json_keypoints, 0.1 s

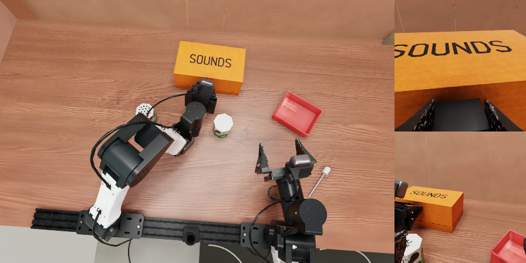R 238 -218 197, 98 19 2, 19 -98 2, 94. L 470 -17 83, 96 -22 -14, -23 -97 -1, 39. Camera 56 -8 814, 32 2 -95, 7 -100 1
{"right": {"points": [120.4, -240.6, 194.8, 227.3, -161.5, 195.5, 249.1, -273.8, 197.8]}, "left": {"points": [354.2, 10.1, 100.1, 463.2, -45.7, 83.1, 476.7, 12.0, 83.6]}}

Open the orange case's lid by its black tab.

{"right": {"points": [120.4, -240.6, 194.9, 227.3, -161.6, 195.6, 249.1, -273.8, 197.9]}, "left": {"points": [375.4, 6.6, 162.2, 483.4, -52.6, 154.4, 498.4, 2.7, 153.2]}}
